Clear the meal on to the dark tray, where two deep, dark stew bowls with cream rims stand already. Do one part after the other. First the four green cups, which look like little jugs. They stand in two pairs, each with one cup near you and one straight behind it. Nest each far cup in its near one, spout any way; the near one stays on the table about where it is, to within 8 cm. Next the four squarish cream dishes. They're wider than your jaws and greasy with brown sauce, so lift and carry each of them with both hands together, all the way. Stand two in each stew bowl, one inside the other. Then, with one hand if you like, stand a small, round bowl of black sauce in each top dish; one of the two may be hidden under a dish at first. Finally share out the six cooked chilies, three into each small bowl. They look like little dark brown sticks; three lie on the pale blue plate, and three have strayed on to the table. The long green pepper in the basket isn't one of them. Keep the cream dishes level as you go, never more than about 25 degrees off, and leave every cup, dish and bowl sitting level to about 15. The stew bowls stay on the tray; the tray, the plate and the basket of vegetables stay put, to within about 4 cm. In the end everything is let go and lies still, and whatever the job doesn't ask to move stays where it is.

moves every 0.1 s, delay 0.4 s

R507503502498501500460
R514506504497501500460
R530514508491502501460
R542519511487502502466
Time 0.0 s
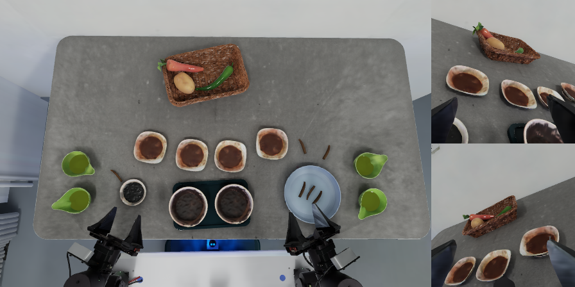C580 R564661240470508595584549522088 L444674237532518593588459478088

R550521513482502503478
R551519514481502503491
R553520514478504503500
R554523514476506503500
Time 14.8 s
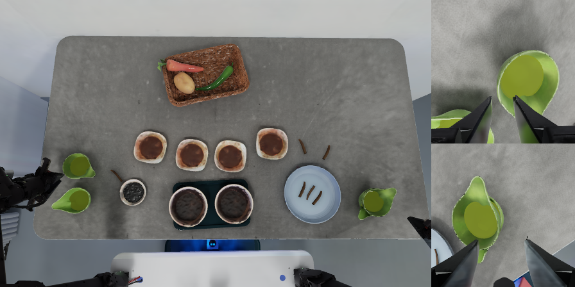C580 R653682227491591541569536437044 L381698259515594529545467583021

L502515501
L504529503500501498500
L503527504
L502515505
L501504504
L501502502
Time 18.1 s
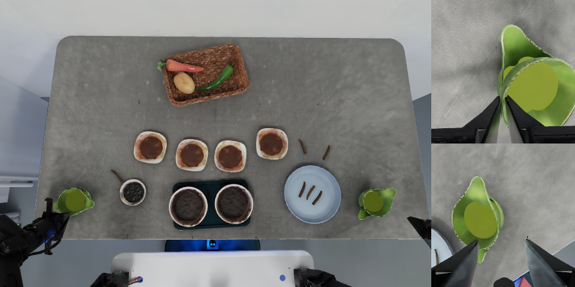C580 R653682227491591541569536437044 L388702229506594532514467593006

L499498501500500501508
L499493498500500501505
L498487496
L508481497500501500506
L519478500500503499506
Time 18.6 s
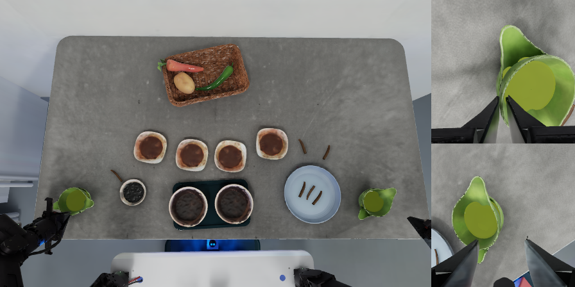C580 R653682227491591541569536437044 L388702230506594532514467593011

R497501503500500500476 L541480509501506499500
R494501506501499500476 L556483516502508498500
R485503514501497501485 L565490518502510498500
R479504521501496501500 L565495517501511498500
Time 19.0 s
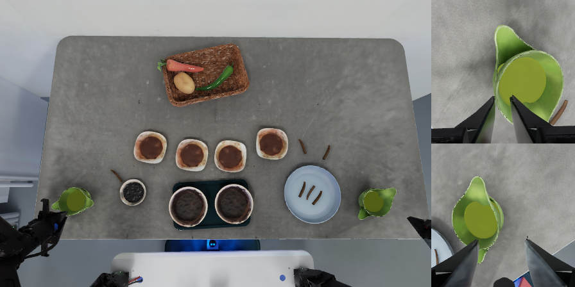C580 R653682227491591541569536437044 L389697230505594534516466593017

R470505529501494502500 L564498519502512499500
R466506533502493503500 L562498521504512499500
R462506535502491504500 L562499522504513499500
R462506536503490504500 L562499522505514499500
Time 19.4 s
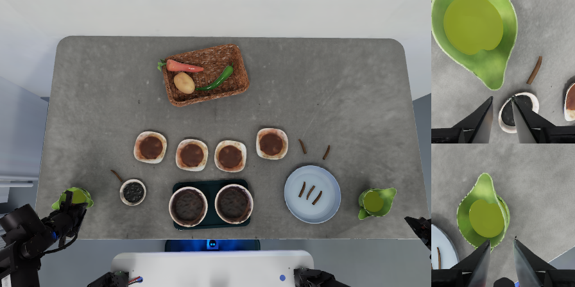C580 R650683228490591541570536438021 L407690237511592537526462589019

R462506536503489504500 L562500523505514500500
R462506536503489504500 L562499525506515500500
R462506536503489505500 L562500525507516500500
R462507536503488505500 L562500525507516500500
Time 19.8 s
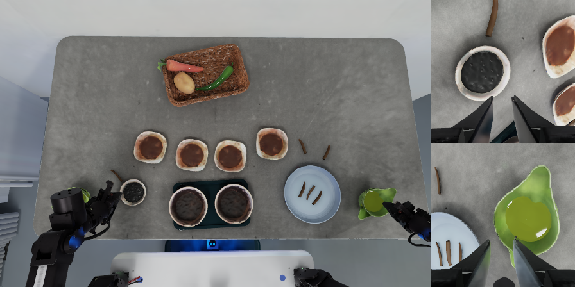C580 R635685241481590539576539447021 L435690246521591537545458579019

R461507535502487505500 L562501525507517500500
R461507535502487505500 L562502526507517499500
R462506535503487505500 L562504525507518499500
R462506536503488505500 L564504524507518500500
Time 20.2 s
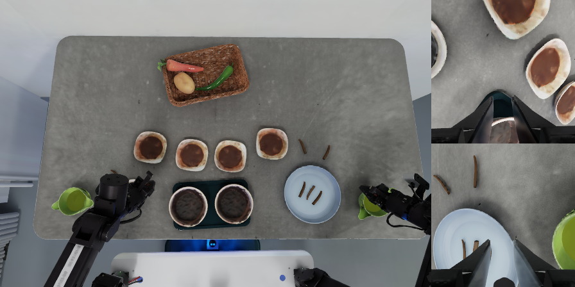C580 R620688253470588538581544461021 L460690255530588537561453564019

R461505536503488505500 L565505524507518500500
R461505536502488505500 L565506523506518500500
R461506536502489505500 L564509523506517499500
R461507535502489505500 L563510522505516500500
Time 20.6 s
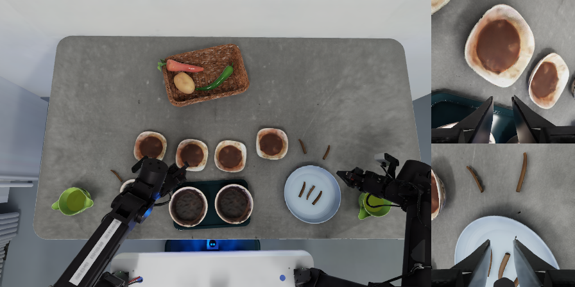C580 R605691265459585532584549477021 L483692266539585535572448545019

R461507535502490505500 L564512522505515500500
R461507535502491505500 L564513521504514500500
R466508530502493504500 L559517518503512501500
R471508526501495503500 L554519516502510501500
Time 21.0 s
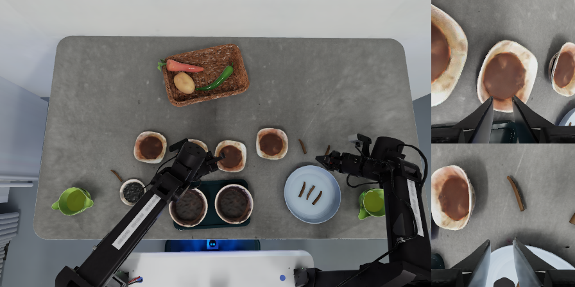C580 R589694277450582526584554491021 L508694276548582532579444524019

R482507518 L537519511501507502500
R488507512 L522518506500504502500
R495504506 L508512502499502502500
R498502504 L502508501
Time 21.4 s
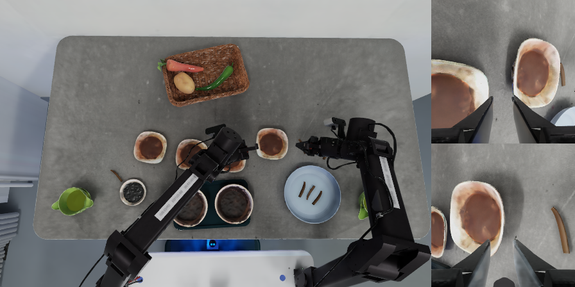C580 R575697288443580522582558502021 L533697286554579529581442507019

R499501502 L500507500
R499501502 L500507500
R499501502 L499507500
R499501502 L499507500
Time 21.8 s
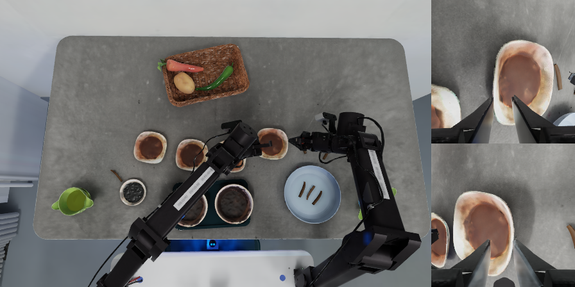C580 R572699292443579521581558503021 L541701288555579527582442503019

L499506500
L500503500
hold
hold
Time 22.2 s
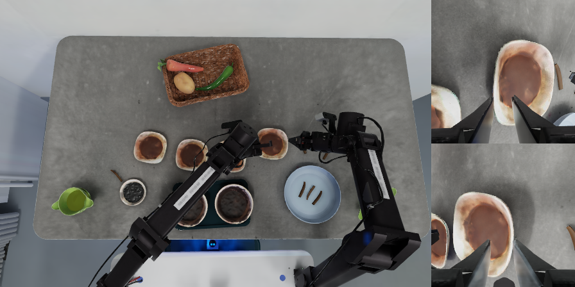C580 R572699292443579521581558503021 L541702288555580526582443503019

hold
hold
hold
R498512500 L502509500
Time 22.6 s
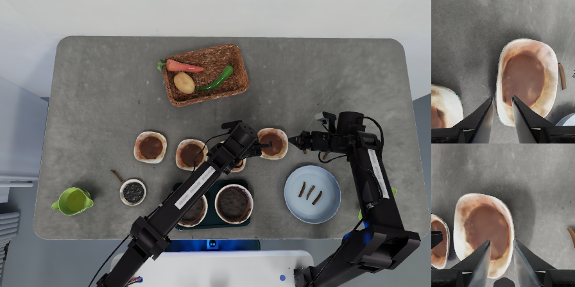C580 R571699292442579521581559503021 L541703288554580526582443503019

R496524500501499500500 L504519500501499500500
R495523499 L506520500
R495515500 L506515500
R497505501 L505505500
R499502500 L502500501
R500500499499500500479 L500500502501499499481
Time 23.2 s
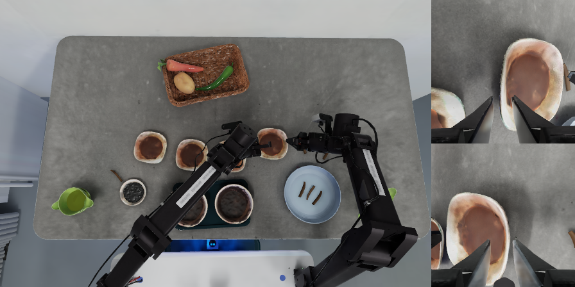C580 R571703292442579521581559504021 L542705289555580526582443503019

R501500499499500500479 L500500502501499500481
R501500499499500500491 L500499501500499500492
L498501500500499501495
L498501501500499501495
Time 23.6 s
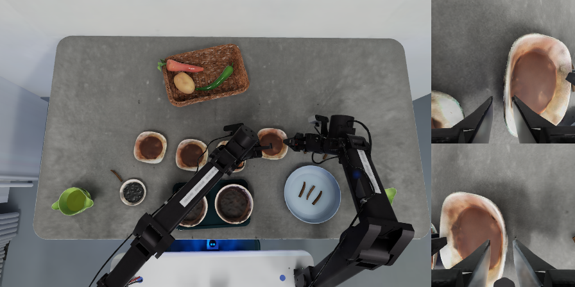C580 R569707292442578521581559505015 L543709288555580526582443502013

L498501501500499501495
L498501501
L498501501
L498501501
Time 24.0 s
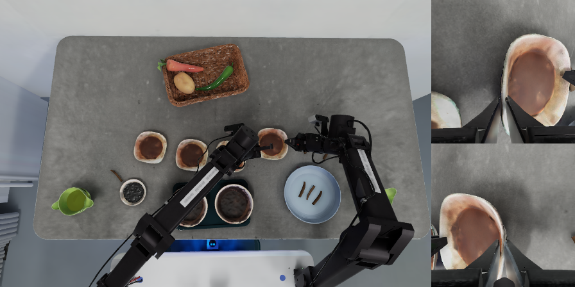C580 R569707292442579521581559504005 L544709288555579526582442502006

L498501501
L498501501
L498501501
L498501501
L498501501
L498501501
L498501501
L498501501
L498500502
L498500502
L499500502
L499501502
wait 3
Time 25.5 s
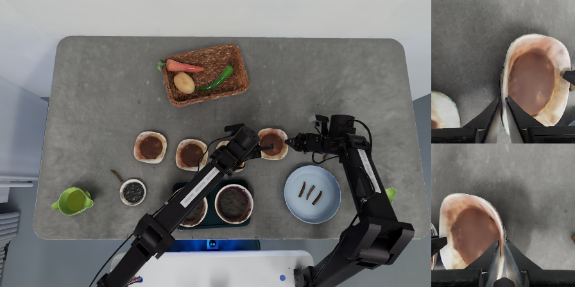C580 R569707292442579521581559504005 L544709288555579526582442502006

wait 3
R498494497 L497494497
R495487494 L495488493
R487478483 L488479482
R481473474 L482474473
R477475468 L477475468
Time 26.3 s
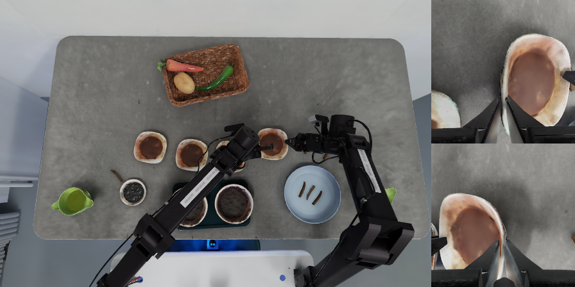C580 R569707292442579521581559504005 L544709288555579526582443502006

R476478467 L476479467
R475483466 L475484465
R474485465 L474485465
R474488465 L473488465
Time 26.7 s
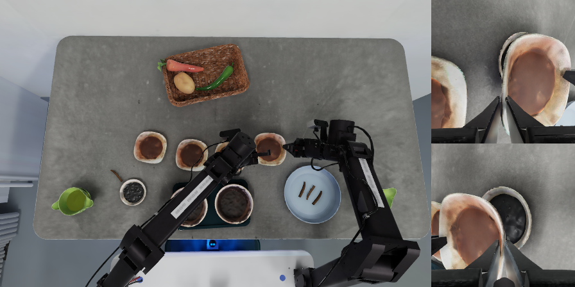C580 R564699285442579521581559505005 L539701280555579526582443502006

R474490465 L473491465
R473494464 L473494464
R473496464 L473496464
R473500464 L472500464
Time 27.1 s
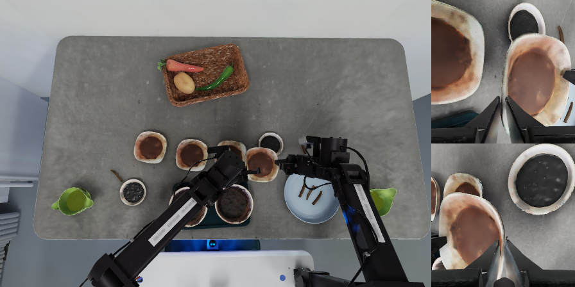C580 R555693271442579520581558505005 L530695266555579525582443502006

R473503464 L472502464
R474509466 L473509466
R475514467 L475514468
R483517479 L482517479
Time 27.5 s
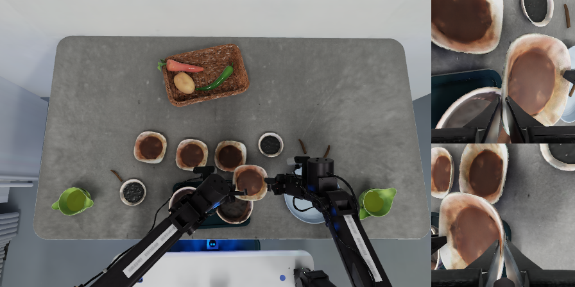C580 R547691258442579520581558506005 L521693254555579525582442502006

R491517489 L490515489
R497512497 L495511497
R499508499 L497507499
R500505501 L498503501
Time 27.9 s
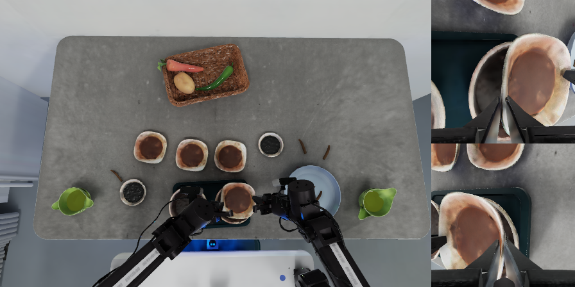C580 R537695243442579520581558506005 L511697239556579525582442502006

R500503500 L498502500
hold
hold
hold
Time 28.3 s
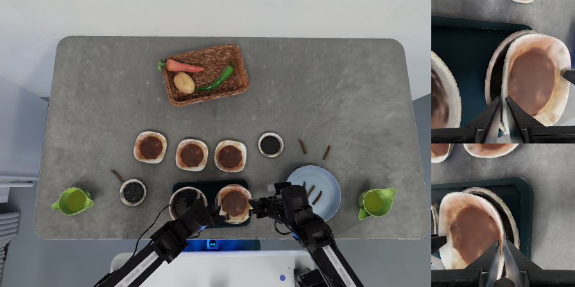C580 R535699241442579521581558506005 L510701237555579526582442501006

hold
hold
hold
hold
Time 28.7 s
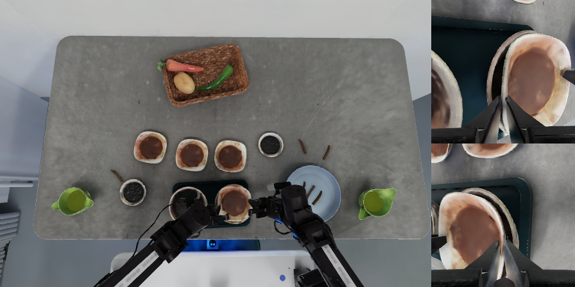C580 R535700241442579521581558506005 L510702237555579526582442501006

hold
hold
R501500500500500500514 L500499501500500500514
R501499500500500500508 L500497501500500500508
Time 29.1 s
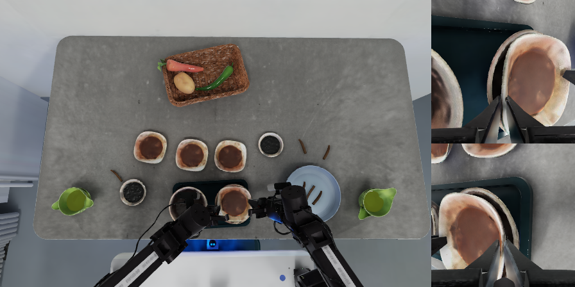C580 R535700241442579521581558505004 L510702237555579526582443501006

R505494501500500500505 L498492499499501499505
R508489503 L499489491496505498500
R506484514502498500507 L503480498496504496506
R503483524502496501507 L508472506496504495506
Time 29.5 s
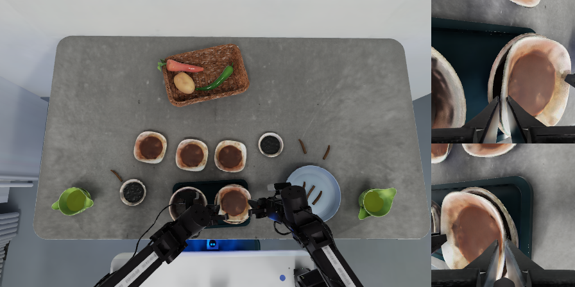C580 R535699241442579520581559505009 L508701238553579530582443503011

R499489544502491501505 L513472525493499495500
R497495559501486501500 L515477538490496495500
R495500568502482501500 L515493544487492496500
R495504567502480501500 L516504543486490496500
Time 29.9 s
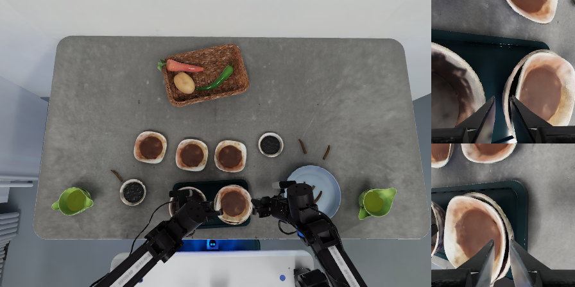C580 R538696243443579520581558504016 L503699241547582532585448508017

R494512562502481501500 L517516537487492496500
R495518556501483501500 L518522531489494495500
R496519537500489501500 L518518517492499494500
R497516521500493501500 L519512506495502493500
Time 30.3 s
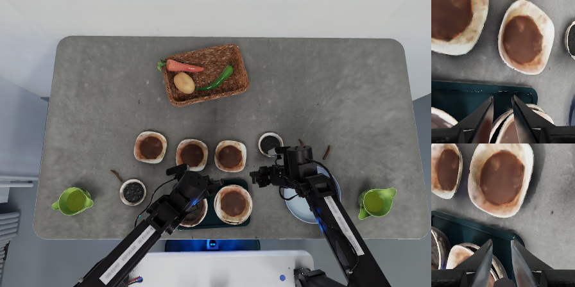C580 R536695266440579511580558516018 L502695260540586532583451526019

R497508508500497502500 L519502498497505492500
R497503504 L520496496498505492500
R497501502 L519493495498506492500
R497501502 L519494494498506492500
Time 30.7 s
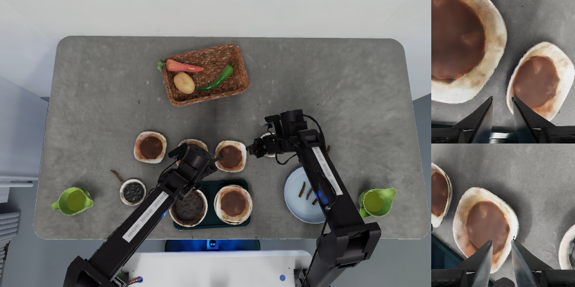C580 R535701285440580501577557529018 L501704272534590529580457542019

R497501502 L519495493498506492500
R497501502 L519495493498506492500
R498501501 L516496494498505493500
R499500501 L511496495498504495500
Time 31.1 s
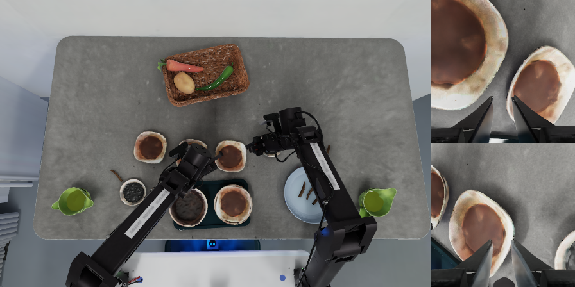C580 R535702286439580500576558530018 L501705273533590529579457543019

L506498497499503497500
L503499499
hold
hold
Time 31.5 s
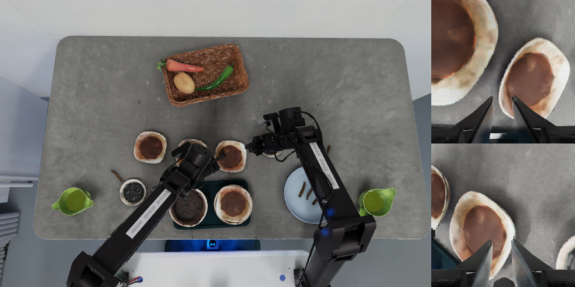C580 R534703287438579500575559530018 L505704272539588527578453541019

hold
hold
R500500500500507500500 L501499500500505500500
R500500500500514500500 L501499500501510500500
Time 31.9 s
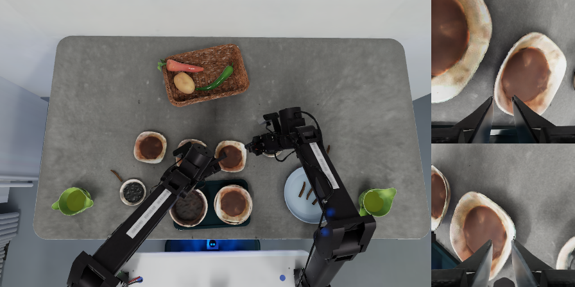C580 R534703287438579500575559531018 L506704272541588526578452540019

R499511501500512500500 L501512499500508500500
R498522504501506499500 L501526499499504501500
R498523502500503498500 L502525500
R498516500 L503516500
R499506501 L503505501
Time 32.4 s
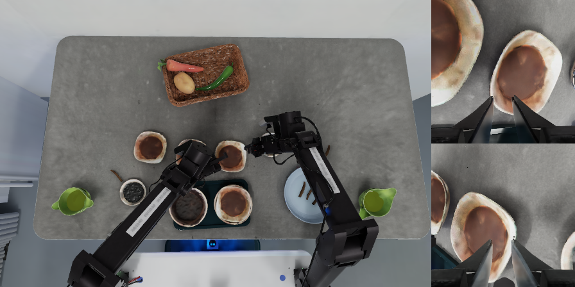C580 R533703286438578505577559524018 L507704273543587524580451534019

R501503501 L501503500
R503502501500501499482 L499502499500500500481
R503502500500501499482 L499501499500500500481
R502501500500501499492 L499501498500500500492
